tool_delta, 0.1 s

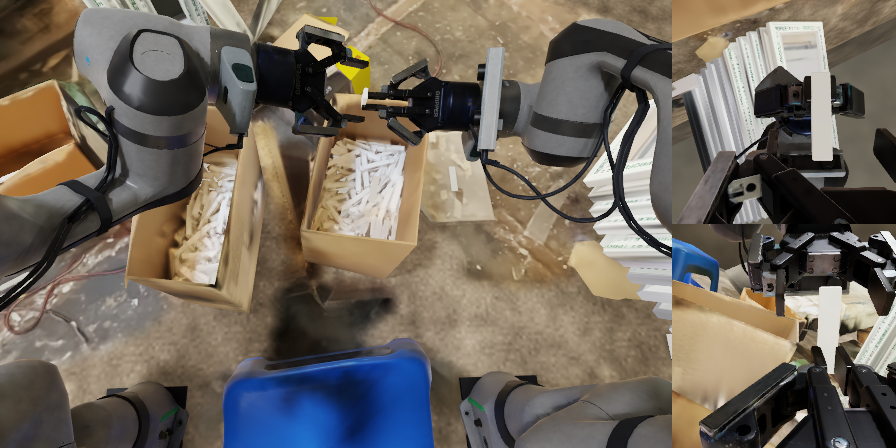R 60 508 373, -100 0 6, 6 -42 90, 14. L 44 468 360, 91 39 12, 6 -42 91, 74. Camera 907, 1 95 32, 100 -1 0

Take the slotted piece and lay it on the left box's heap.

R498501501500500500486 L500500500500500500501
